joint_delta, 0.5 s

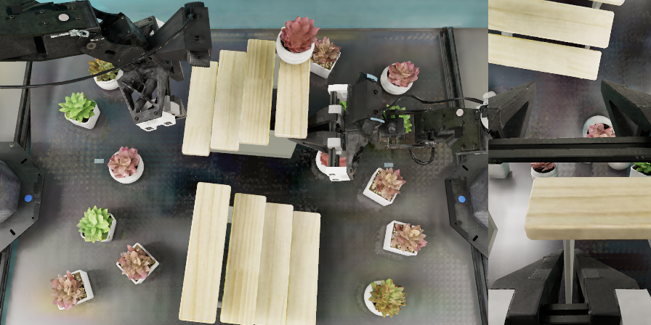R joints -21 0 59 -26 -39 14, 97 -77 125, 7 92 -38, 100 -7 1, 7. L joints 23 -9 25 -8 51 20, 131 109 199, 6 -40 -92, -99 -12 -1, 60. Camera -166 21 811, 29 -2 -96, 1 -100 2

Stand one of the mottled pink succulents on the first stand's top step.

R500500500500500500493 L489417640510461479501
